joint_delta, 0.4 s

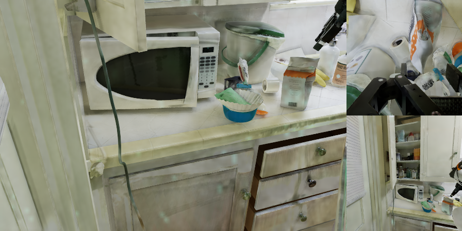R joints -33 -23 -34 -153 20 148 -87, 241 -398 231, 44 -9 -89, -7 99 -13, 58. Camera 178 677 520, 43 -75 -50, -87 -49 0

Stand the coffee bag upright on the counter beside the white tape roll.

done
